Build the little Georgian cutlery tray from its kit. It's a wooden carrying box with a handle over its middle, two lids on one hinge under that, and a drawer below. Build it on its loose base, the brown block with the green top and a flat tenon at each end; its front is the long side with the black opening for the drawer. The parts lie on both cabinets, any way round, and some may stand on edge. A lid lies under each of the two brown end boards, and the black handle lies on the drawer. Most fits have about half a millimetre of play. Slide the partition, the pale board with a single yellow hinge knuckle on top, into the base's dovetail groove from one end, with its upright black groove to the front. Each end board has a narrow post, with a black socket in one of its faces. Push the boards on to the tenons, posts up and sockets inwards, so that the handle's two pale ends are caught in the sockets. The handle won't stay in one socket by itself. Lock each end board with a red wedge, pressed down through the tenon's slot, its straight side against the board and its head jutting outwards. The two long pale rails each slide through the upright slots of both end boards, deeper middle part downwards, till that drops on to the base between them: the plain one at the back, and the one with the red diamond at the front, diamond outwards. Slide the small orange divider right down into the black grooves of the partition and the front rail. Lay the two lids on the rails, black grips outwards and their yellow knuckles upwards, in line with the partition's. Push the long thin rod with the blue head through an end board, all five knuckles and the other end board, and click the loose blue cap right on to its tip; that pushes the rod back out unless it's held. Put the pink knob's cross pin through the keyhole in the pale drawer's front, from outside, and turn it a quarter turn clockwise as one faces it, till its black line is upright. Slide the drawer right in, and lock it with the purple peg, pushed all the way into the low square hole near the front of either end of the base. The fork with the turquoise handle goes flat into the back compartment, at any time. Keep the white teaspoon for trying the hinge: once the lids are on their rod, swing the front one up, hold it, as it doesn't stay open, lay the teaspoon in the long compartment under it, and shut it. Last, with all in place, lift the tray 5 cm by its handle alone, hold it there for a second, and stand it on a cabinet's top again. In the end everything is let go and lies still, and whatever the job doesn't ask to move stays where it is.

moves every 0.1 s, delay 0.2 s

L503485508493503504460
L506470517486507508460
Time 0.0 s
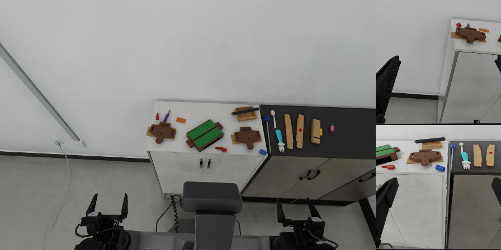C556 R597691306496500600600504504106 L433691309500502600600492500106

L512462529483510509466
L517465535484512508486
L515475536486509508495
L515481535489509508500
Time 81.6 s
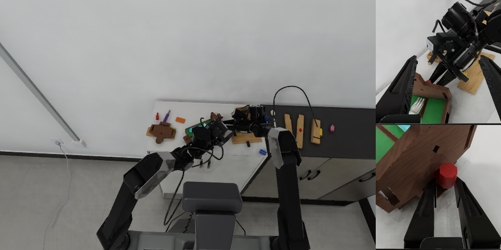C556 R544721406411536530532500595022 L545679379570511570565529430069

R512486498501501501500
R525477496
R537480498500507500500
R544488503499513499500
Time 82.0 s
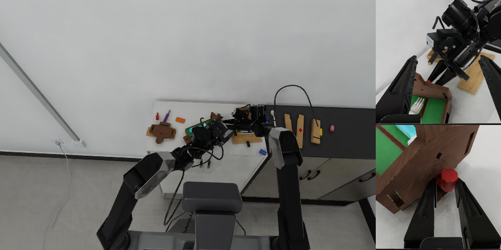C556 R545717405411535529531499595022 L545679379570511570565529430069

R540497502498513499500
R539499502498514499537
R540501502497515499537
R536501501497513499524
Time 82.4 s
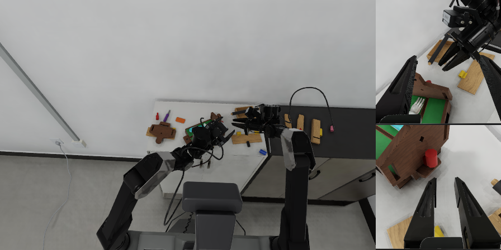C556 R559713405416536541544501590029 L545679379570511570565529430069

R538499502498513498506
R539500502498514498500
R537500502498513499500
R538501502497513499500
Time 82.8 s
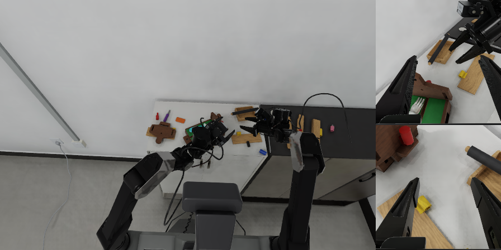C556 R572714405425539553559504581059 L545679379570511570565529430069

R540501502497514499500
R537501502497513499500
R538501501498513499500
R539502501497514498500
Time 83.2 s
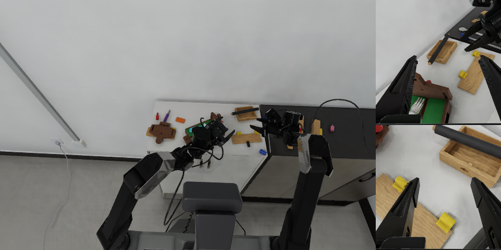C556 R586715406435542564572506569059 L545679379570511570565529430069

R537502501497513498500
R537501501497513499500
R539503501496515499500
R537503500497514499500
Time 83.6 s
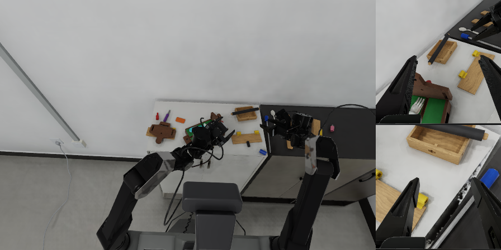C556 R599715406448545572583507556059 L545679379570511570565529430069

R537502500497513499500
R539503501497513499500
R538502502497513499500
R539502502497513499500
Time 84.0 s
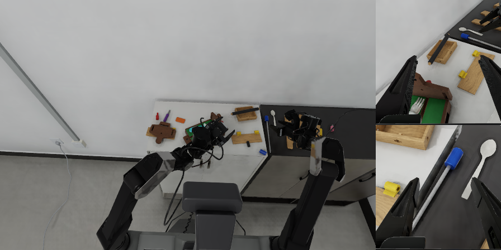C556 R612717406462550578591508540059 L545679379570511570565529430069

R540503502497514498500
R537503501497513498500
R537504501497513499500
R539504501497514499500
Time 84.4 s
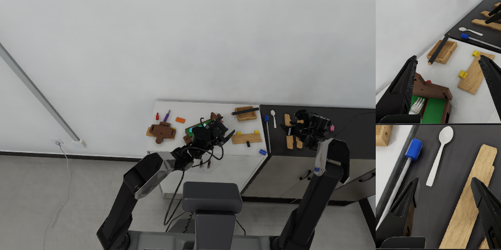C556 R626717406477553581597508523059 L545679379570511570565529430069

R537504501497513499500
R538504500496513499500
R540504501496514499500
R537504501497513499500
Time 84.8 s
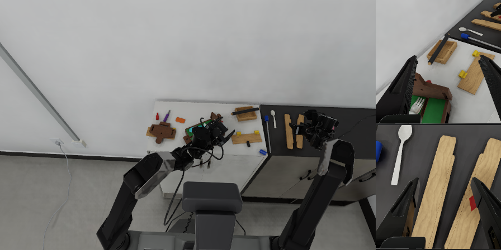C556 R640718407491557582600507506059 L545679379570511570565529430069

R537505500497513499500
R537506500497513499500
R536505500497512499500
R523504500498508500500
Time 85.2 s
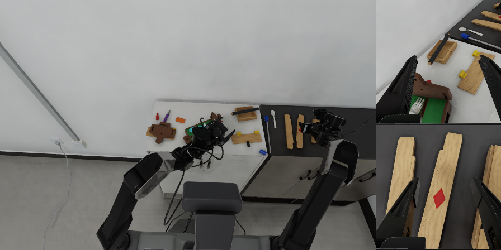C556 R653718407506560580599505488059 L545679379570511570565529430069

R519504500498506500500
R518504500498506500500
R520504499498507499500
R517504499498506499500
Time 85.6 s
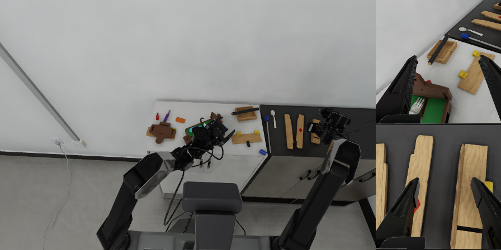C556 R661719407515562577597505478059 L545679379570511570565529430069

R513504499499504500500
R511503500499504500500
R512503499499504500500
R511502500499504500500
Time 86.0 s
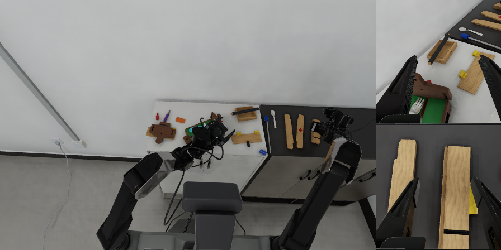C556 R666719407520563575596503471059 L545679379570511570565529430069

R511503499499504500500
R509503499499503500500
R506503499
R504502499
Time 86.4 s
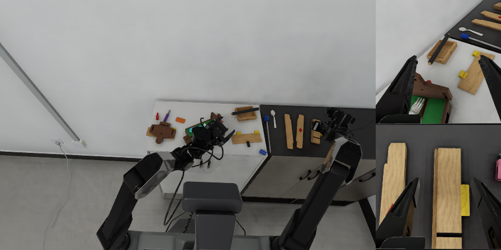C556 R669719407523564574595503468059 L545679379570511570565529430069

R503502499
R503502498
R503502499
R503501499
hold
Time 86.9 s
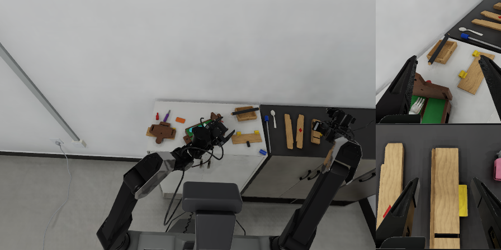C556 R670720407524564573594503467059 L545679379570511570565529430069

hold
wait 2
R496500487496500501500
R492499477493500502500
R491496474493500502500
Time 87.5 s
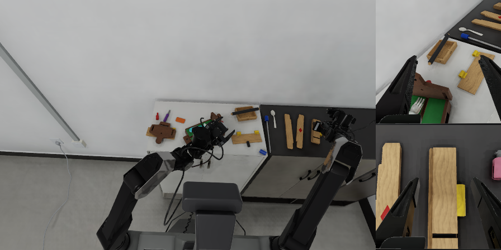C556 R670720406524565572594503466059 L545679379570511570565529430069

R495493484497499501500
R495494487497499500500
R495497487496500501500
R494499487496500501500
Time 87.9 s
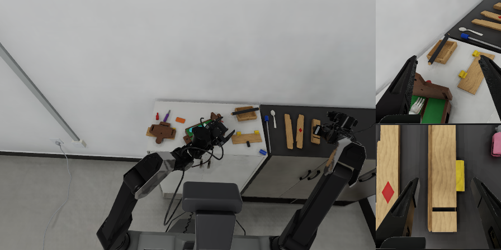C556 R668720399522570567594503466059 L545679379570511570565529430069

R496497490497500501500
R496497491
R497498492498499500500
R497498492498499500500
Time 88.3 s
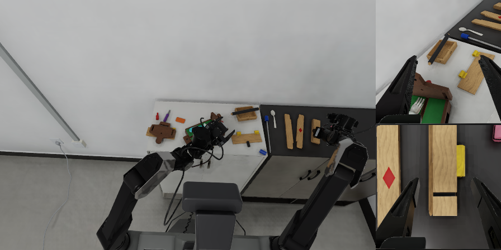C556 R666720395521574564594503466059 L545679379570511570565529430069

R496498491497500501500
R497498493
R498498496
R499499498
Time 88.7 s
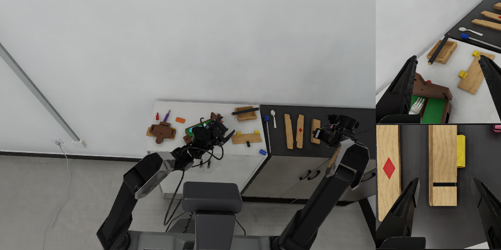C556 R665720392520576561594503466059 L545679379570511570565529430069

hold
hold
hold
hold
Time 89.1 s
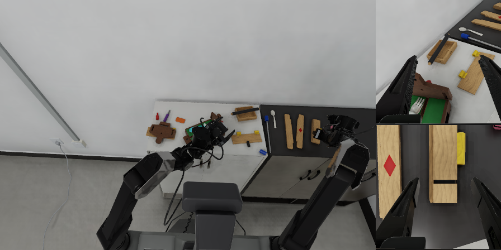C556 R665720391520577561594503466059 L545679379570511570565529430069

hold
hold
R500508504
R501515507
R500518508500499499500
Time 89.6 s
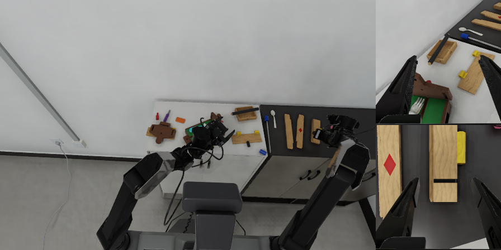C556 R665719391520576561594503466059 L545679379570511570565529430069

R498520506
R498515505
R498511506
R498509506
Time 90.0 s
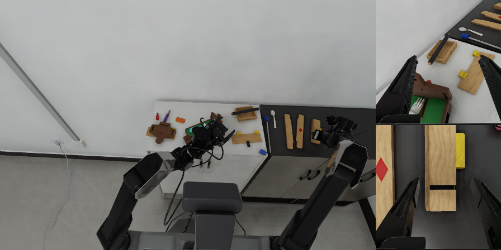C556 R666724393521576561594502465059 L545679379570511570565529430069

R498509507
R498509507
R498508508
R497506506
